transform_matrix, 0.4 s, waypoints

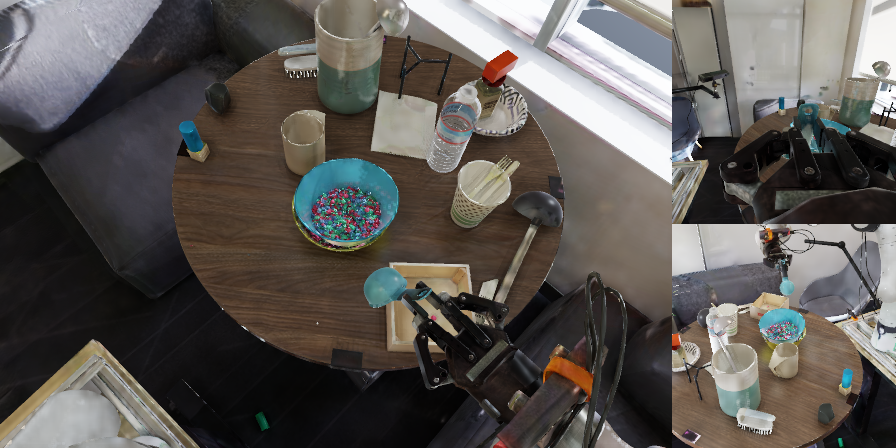R 461 -217 216, 16 98 -6, 99 -16 1, 21. Camera 274 -234 733, 35 27 -90, 63 -78 1
matrix: 0.002 0.986 0.164 0.461 0.065 -0.164 0.984 -0.217 0.998 0.008 -0.065 0.216; gripper: 0.021

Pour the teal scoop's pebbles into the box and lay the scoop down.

matrix: 0.027 0.965 0.259 0.421 0.085 -0.260 0.962 -0.072 0.996 -0.004 -0.089 0.194; gripper: 0.001
